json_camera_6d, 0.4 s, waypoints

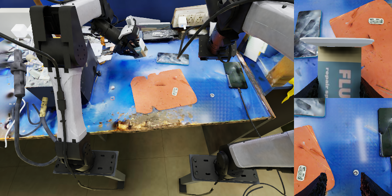R 222 -144 522, 19 9 98, 98 3 -19, 40. L -43 -200 643, 78 42 46, -20 86 -46, 37. Camera 562, -3 -53 -85
{"right": {"position": [0.222, -0.144, 0.522], "rotation": [0.048, -0.995, 0.086, 0.980, 0.031, -0.195], "gripper": 0.040}, "left": {"position": [-0.043, -0.200, 0.643], "rotation": [0.589, -0.270, -0.761, -0.200, 0.864, -0.462], "gripper": 0.037}}

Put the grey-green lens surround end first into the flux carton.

{"right": {"position": [0.187, -0.134, 0.560], "rotation": [0.107, -0.993, -0.048, 0.959, 0.116, -0.260], "gripper": 0.040}, "left": {"position": [-0.020, -0.206, 0.636], "rotation": [0.421, -0.345, -0.839, -0.207, 0.864, -0.459], "gripper": 0.034}}
